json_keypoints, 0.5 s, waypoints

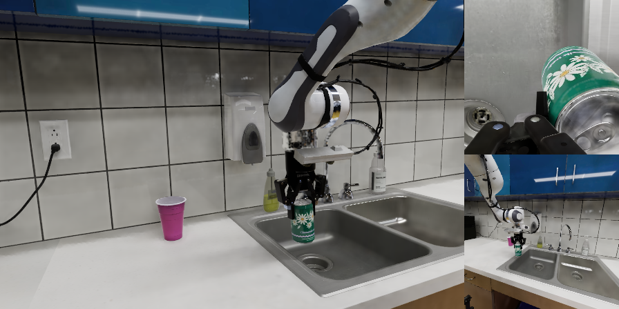R 565 25 112, -3 0 -100, 2 100 0, 59. Camera -49 462 373, 92 -37 -14, -38 -92 -4
{"arm": {"points": [568.6, 25.3, 231.5, 564.4, -14.3, 111.6, 565.9, 64.5, 111.5]}}

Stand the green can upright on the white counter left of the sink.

{"arm": {"points": [545.2, 173.6, 228.1, 544.7, 154.4, 108.2, 545.5, 192.4, 108.1]}}
